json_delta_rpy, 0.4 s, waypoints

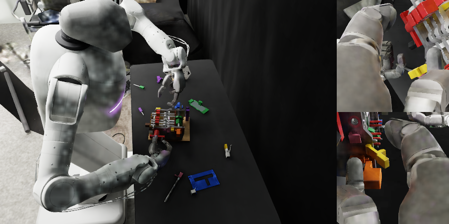R 300 -127 121, -3 99 -16, -70 9 71, 37, tips -49 -72 199, -46 -118 199, -24 -78 97, -5 -82 91, 16 -87 80. L 345 74 191, -66 -20 -72, 73 -42 -55, 47, tips -50 67 199, -48 123 199, -25 77 99, -5 79 94, 14 83 85. Camera 259 -829 1058, 8 68 -73, 99 -12 0

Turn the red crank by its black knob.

{"right": {"position": {"x": 14.4, "y": 6.0, "z": -27.9}, "rotation": {"roll": -1.1, "pitch": 0.2, "yaw": -0.6}, "grip": 0.44, "thumb": {"thumb_x": 0.0, "thumb_y": -0.1, "thumb_z": 0.0}, "index": {"index_x": 0.1, "index_y": 0.3, "index_z": -0.1}}, "left": {"position": {"x": 0.0, "y": -0.1, "z": 0.2}, "rotation": {"roll": 0.0, "pitch": -0.1, "yaw": 0.1}, "grip": 0.52, "thumb": {"thumb_x": 0.3, "thumb_y": 0.8, "thumb_z": -0.1}, "index": {"index_x": 0.2, "index_y": -0.5, "index_z": -0.1}}}
